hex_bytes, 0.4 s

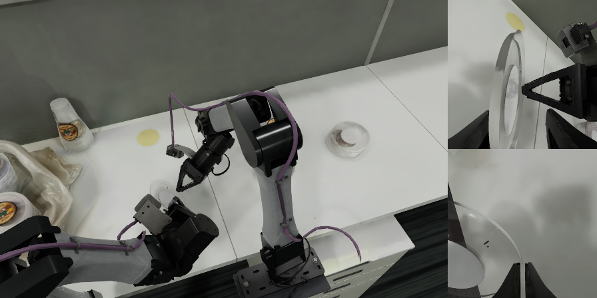R -116 780 496, -63 66 -40, 21 65 73, 3. L -128 734 410, -20 39 90, 64 -64 42, 40. Camera 855, 0 78 63, 100 0 0

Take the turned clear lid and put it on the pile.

8508936CF7428128C8FFF7C77CB7798787BF9F18C9
